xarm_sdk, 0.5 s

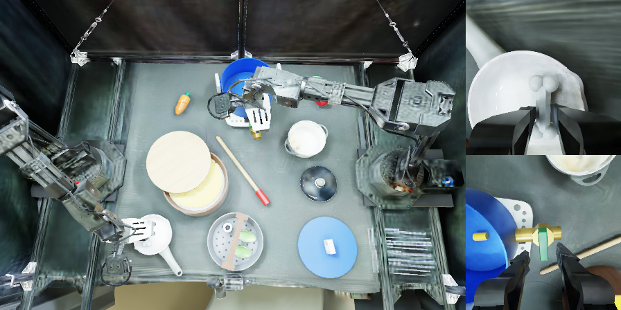R 143 -54 124, -1 -2 -100, -99 -15 1, 31. L -192 276 20, -15 -25 -96, -10 97 -24, 14. Camera -211 12 924, 29 1 -96, 2 -100 0
right.set_servo_cartesian([143.3, -54.1, 124.4, 179.3, -1.3, -81.5])
right.set_gripper_position(421)
left.set_servo_cartesian([-191.6, 275.5, 20.5, -166.1, -9.6, -176.3])
left.set_gripper_position(182)

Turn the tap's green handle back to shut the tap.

right.set_servo_cartesian([155.5, -53.5, 163.4, 179.6, -0.8, -81.5])
right.set_gripper_position(435)
left.set_servo_cartesian([-191.8, 275.4, 20.3, -166.1, -9.6, -176.4])
left.set_gripper_position(351)
